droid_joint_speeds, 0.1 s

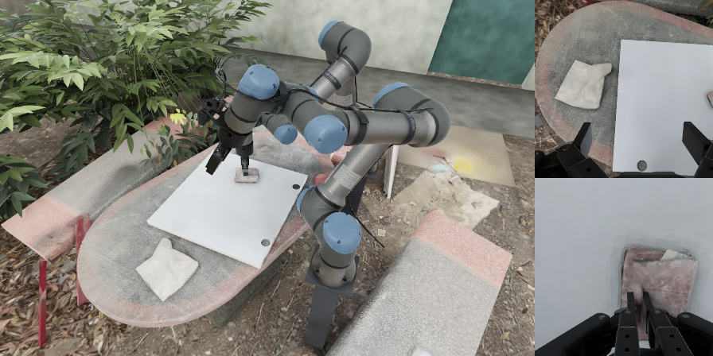R joints -41 -108 -108 -54 90 23, 458 28 74, 0 1 -100, 43 -90 0, 9. L joints -46 -55 -110 -86 70 39, 377 365 415, 47 -2 -88, 1 -100 3, 88. Camera -5 951 982, 27 -69 -67, -93 -36 0

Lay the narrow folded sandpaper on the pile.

[0.00, -0.02, -0.01, 0.03, 0.00, 0.00, 1.00, 0.00, 0.00, 0.00, 0.00, 0.00, 0.00, 0.00]
